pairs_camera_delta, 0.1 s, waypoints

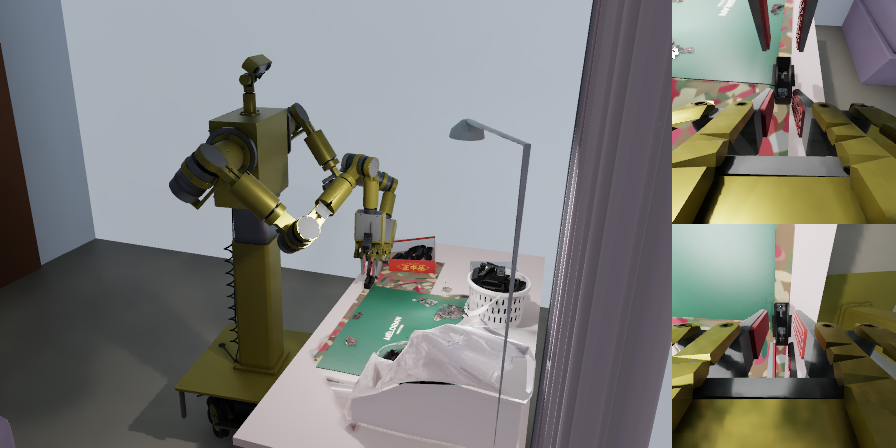R 107 151 1955, -1 94 34, -95 -11 28, 28. L 124 164 2022, -22 87 -44, -95 -10 28, 21. Base. Camera 872, 0 -94 -34

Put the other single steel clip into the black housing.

R: position x=-46 y=-35 z=-79 rotation rx=+0.3 ry=+0.3 rz=+0.0 grip=+2 | L: position x=+1 y=+0 z=-1 rotation rx=-0.1 ry=+0.0 rz=-0.2 grip=-5 | base forward=+0 left=+0 turn_left=+0.2
